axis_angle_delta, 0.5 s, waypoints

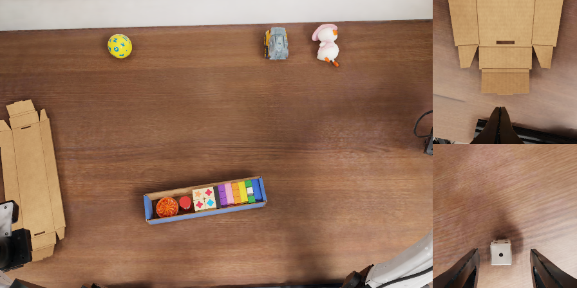R 354 -535 26, 39 -14 -91, -36 -93 -1, 45. L 119 431 91, 10 3 -99, 26 -97 -1, 0. Camera 33 30 896, 37 -1 -93, -3 -100 0

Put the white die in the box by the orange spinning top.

right position: 0.5 0.2 -0.9; rotation: -0.93 0.36 0.06 0.7; gripper: 4.6
left position: 0.0 0.0 0.0; rotation: 0.85 -0.03 -0.53 0.1
